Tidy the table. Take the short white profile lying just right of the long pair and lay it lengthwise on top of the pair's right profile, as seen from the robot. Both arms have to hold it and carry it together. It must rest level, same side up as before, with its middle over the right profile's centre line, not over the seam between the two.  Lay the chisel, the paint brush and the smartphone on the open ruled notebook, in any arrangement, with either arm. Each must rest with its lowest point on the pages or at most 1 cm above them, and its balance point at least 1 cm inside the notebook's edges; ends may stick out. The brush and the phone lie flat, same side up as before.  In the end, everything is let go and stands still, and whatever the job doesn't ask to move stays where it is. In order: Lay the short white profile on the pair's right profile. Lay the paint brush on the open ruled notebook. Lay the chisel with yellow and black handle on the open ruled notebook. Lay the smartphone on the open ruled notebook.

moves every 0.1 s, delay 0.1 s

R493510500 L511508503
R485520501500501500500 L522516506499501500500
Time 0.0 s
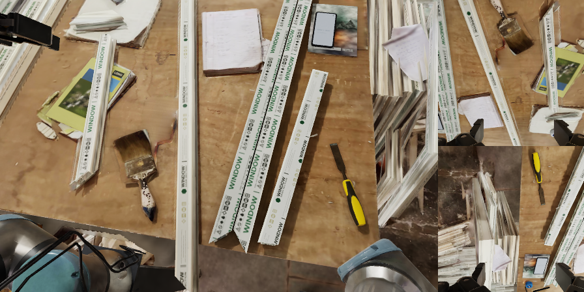C564 R615591309507588547402498518087 L415589344510588546402501520088

R471540501500502500500 L542532512497502501500
R459555502500503500500 L559544518496502501500
R449569502499504500500 L573555522495503502500
R442578502499504499500 L582561524494503502500
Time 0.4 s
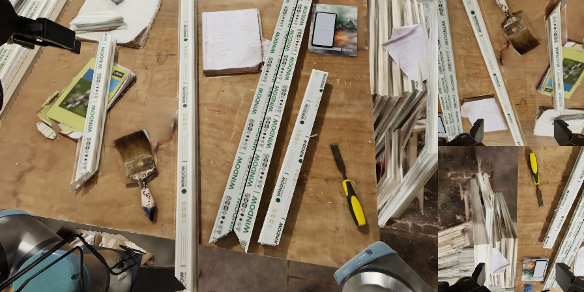C564 R609599309507588547402498519087 L424595347510589544402501521088

R439583502499504499500 L586565525494503502500
R437585502500504499500 L589567525494503502500
R436586502500504499500 L590568525494503502500
R435587502500505500500 L590569525494503502500
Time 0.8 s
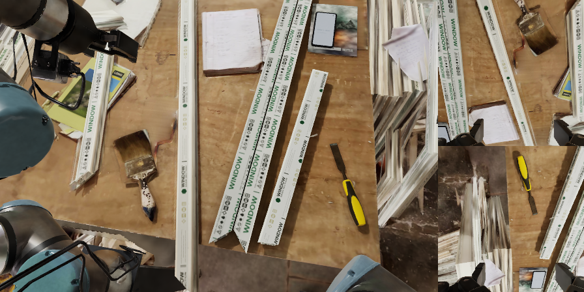C564 R595619310509589546403499523087 L444610353510591540403500524088

R435587502500505500500 L591569525494504502500
R435588502500505500500 L591569525494504502500
R435588501500505500500 L591569525494504502500
R434588501499504500500 L591568525494503502500
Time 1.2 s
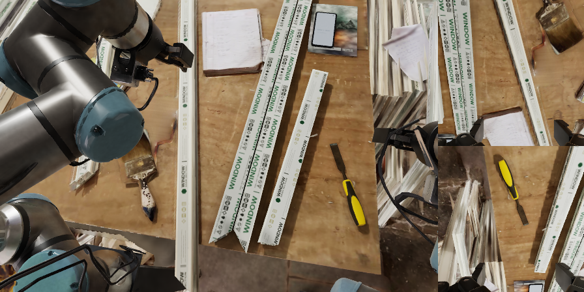C564 R578642311512589545404499527087 L468629360509594534404500527088

R434588500499504500500 L591568525494503502500
R434588500499504499500 L591568525494503502500
R435588500499504499500 L592568525494503502500
R435588500500505499500 L592568526494504501500
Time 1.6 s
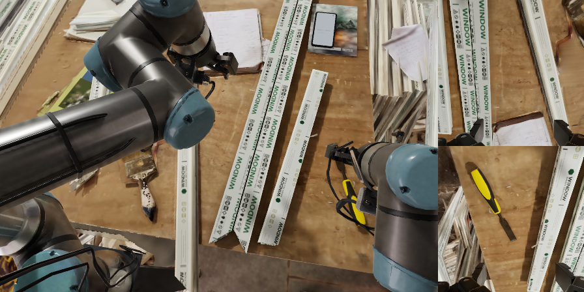C564 R564660312513589544405499530087 L487643365508595530404499529088

R435588499500505499500 L592569526494504501500
R435588499500505500500 L592569526494504501500
R441581499500504500500 L592569526495503502500
R446573499500504500500 L591569526495503502500
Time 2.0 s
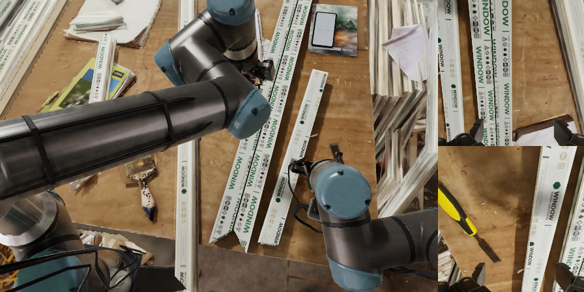C564 R547684313515589543406500534087 L512661372508597524405500533088

R457558500 L591569525495503502500
R467546500 L591569525495503501500
R477532500 L591570524495503501500
R484523500 L590571522495503501500
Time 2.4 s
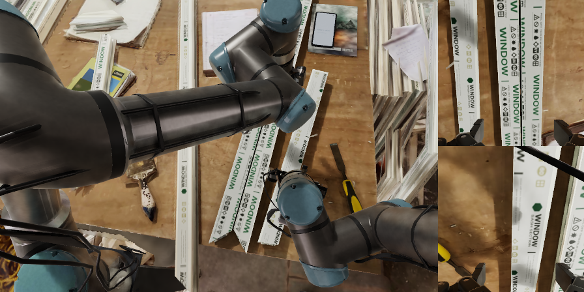C564 R537697313516589543407500536087 L534677378507598520406499535088

R490514500 L584568519496502501500
R494508500 L578565516497502501500
R497505501 L563554512
R498502501 L549543509
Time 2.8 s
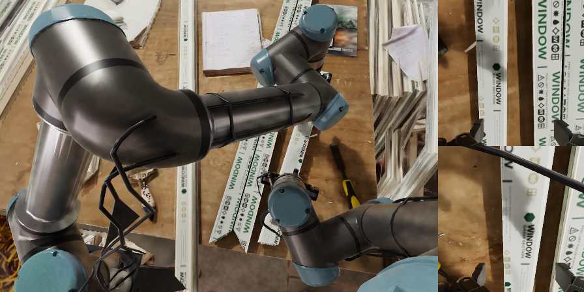C564 R535700313516589543407500537087 L553693383506598517407500537088

L535531506
L524522504
L515514502
L509508501
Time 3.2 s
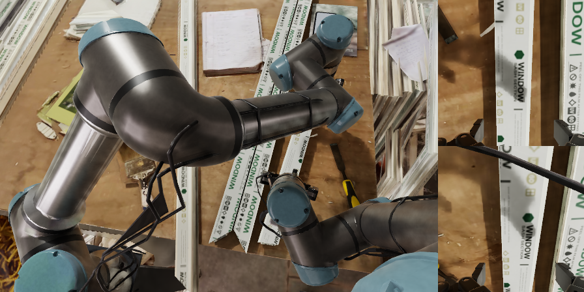C564 R534700313516589543407500537087 L561700384506599516407500537088

L505505500
L503502500
L502501499
L501501499
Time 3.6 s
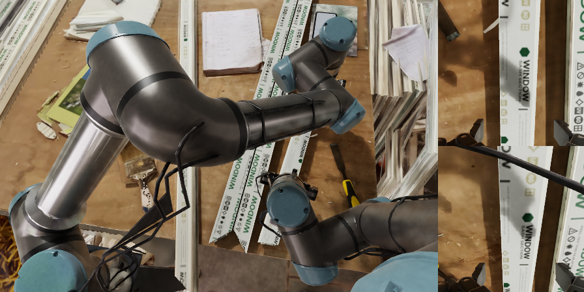C564 R534701313517589543407500537087 L562701384506599516407500537088

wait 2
R499510500500500500478 L500511500500500500479
R498520500500500500478 L499521501500500500479
R498527501500500500478 L498528501500500500479
R498532501 L498533500
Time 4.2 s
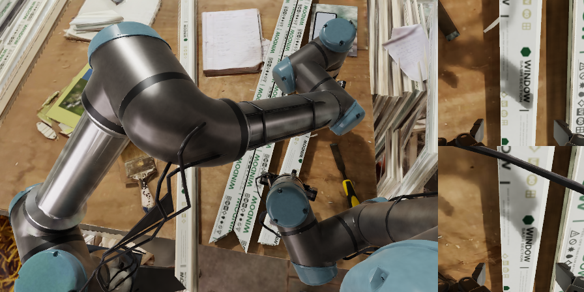C564 R534704313517589542407500537078 L563704384506598516407500537073

R499530501500500500488 L498531500500500500494
R499527500 L498528500
R500521500 L499523500
R500517500 L499518501
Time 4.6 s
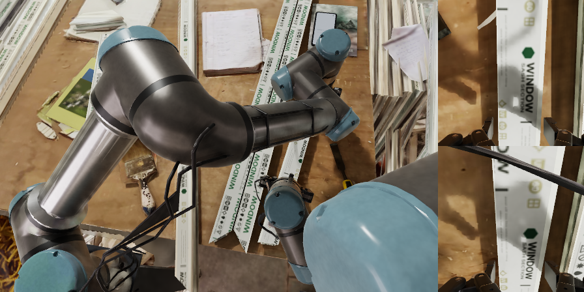C564 R534711313517589542407500537065 L562711384506598516407500537067

R500512500 L499514501
R500509500 L499511501
R500506501 L499508500
R500504501 L499505500
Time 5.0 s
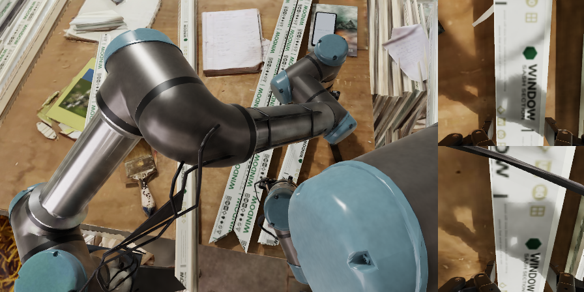C564 R534713313517589542407500537066 L562714384506598516407500537067

R500502501500500500460 L499503500500500500460
R500501501500500500460 L499502500500500500460
R500500500500500500460 L500502500500500500460
hold
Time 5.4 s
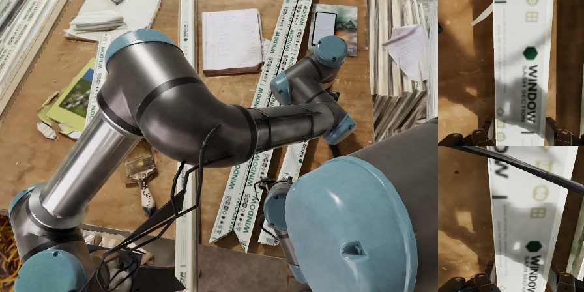C564 R534714313517589542407500537061 L562714384506598516407500537059

R500500500500500500460 L500501500500500500460
R500500500500500500460 L500501500500500500460
R500500500500500500460 L500501500500500500460
R500500500500500500460
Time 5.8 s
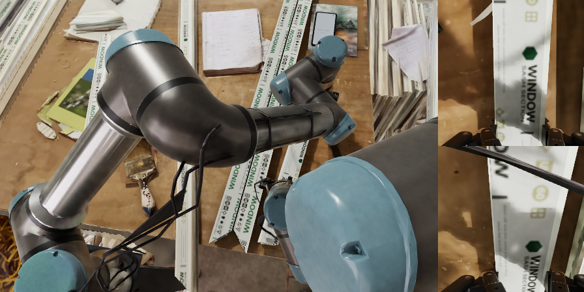C564 R534714313517589542407500537051 L562714384506598516407500537052

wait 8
R500495500 L499495500
R500489500 L499489500
R500474500 L499474500
R500459500 L499458500
R490444506 L487443507500499500490
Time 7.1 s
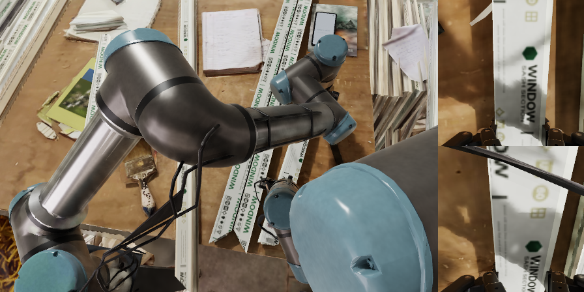C564 R534711313517589542407500537051 L562711384506598516407500537052

R480434511500499500490 L475433513500498500490
R463445520500497500490 L454444523500496500490
R449459527501495500490 L436458531500495500490
R447479528501495500490 L433479533500494500490
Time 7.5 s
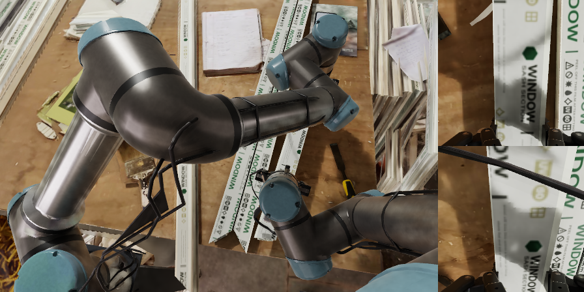C564 R529699315516589542407500536051 L557699387506598516407500536052

R448495527501495500490 L434495532500494500490
R460508521501496500490 L449508525500496500490
R470518515 L464516518
R482520510 L478518511
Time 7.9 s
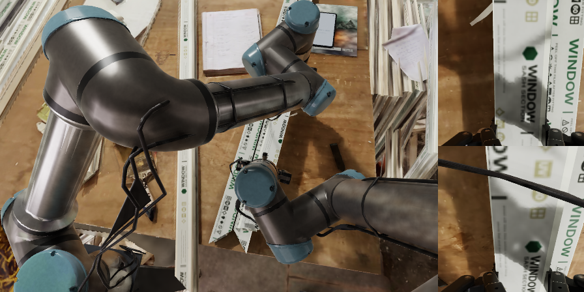C564 R517697322514589543405500531051 L540697395505599516405500531052

R489521506 L488518506
R494518503 L494517503
R497515502 L497515502
R499511501 L499511501
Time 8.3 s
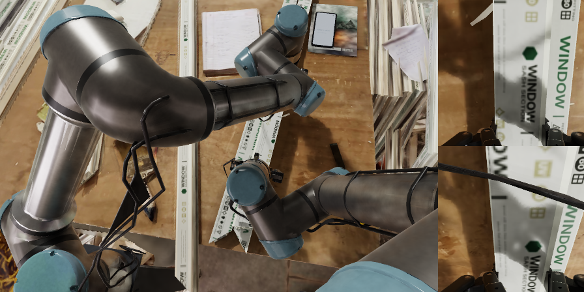C564 R514701323514589543405500531051 L537702396505599516405500531052

R500509501 L500509501
R500506500500500500520 L500506501500500500521
R500503500500500500520 L500503501500500500521
R500502500500500500520 L500502500500500500521
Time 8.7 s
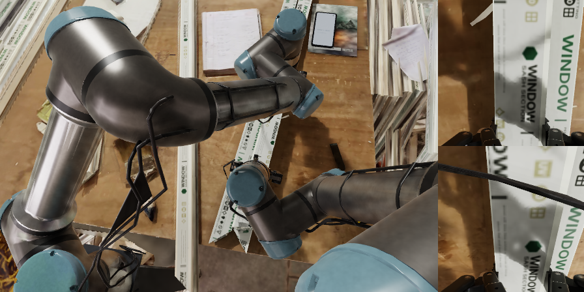C564 R514703323514589543405500531051 L537704396505599516405500531052

R500501500500500500520 L500500500500500500521
R500500500500500500520 L500500500500500500515
R500500500500500500506
hold
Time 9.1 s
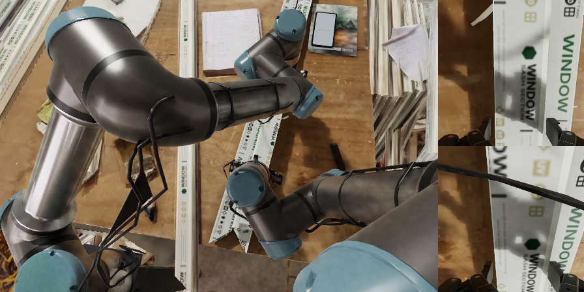C564 R514704323514589543405500531071 L537704397505599516405500531073

hold
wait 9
R500494501500500500516 L500490500500500500516
R500488501500500500516 L500481500500500500516
R500474501500500500516 L496458498500500500516
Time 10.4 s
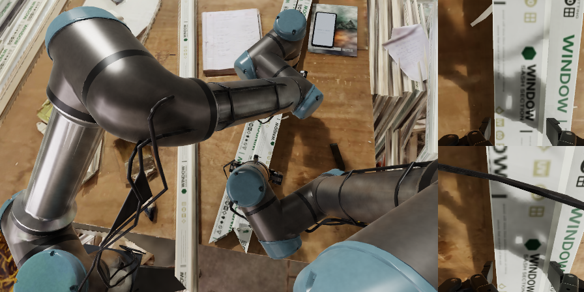C564 R514703323514589543405500531071 L537704396505599516405499531073

R500461501500500500516 L492437497500500499515
R511450497500498500507 L468440484500495499500
R522443494499496500500 L445450473500491499500
R541455488498492500500 L423469461500487500500
